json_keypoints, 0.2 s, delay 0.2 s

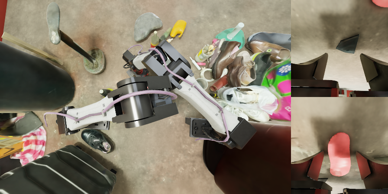R 293 76 14, 10 8 -99, 69 -72 1, 86. L 54 -6 37, 0 2 -100, 36 -93 -2, 87. Camera 67 5 741, 11 5 -99, 7 -100 -4
{"right": {"points": [281.2, 66.3, 133.4, 256.4, 114.9, 14.0, 330.1, 38.0, 14.9]}, "left": {"points": [54.5, -8.8, 157.4, 73.0, -56.3, 36.4, 34.9, 43.5, 38.5]}}

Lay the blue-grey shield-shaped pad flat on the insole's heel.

{"right": {"points": [281.2, 66.4, 133.4, 256.3, 115.1, 14.0, 330.2, 37.9, 14.9]}, "left": {"points": [54.8, -12.7, 158.4, 74.3, -62.9, 38.6, 34.5, 36.1, 38.2]}}
